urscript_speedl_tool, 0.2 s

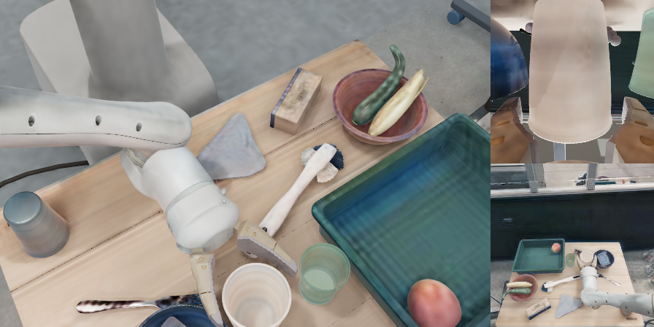R 15 606 193, 57 7 -82, 82 0 57, 116. Camera 707, 0 84 55, 100 0 0

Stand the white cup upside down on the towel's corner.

speedl(in_tool([0.017, 0.001, 0.034, 0.00, 0.00, 0.02]), a=5)
rq_move(80)
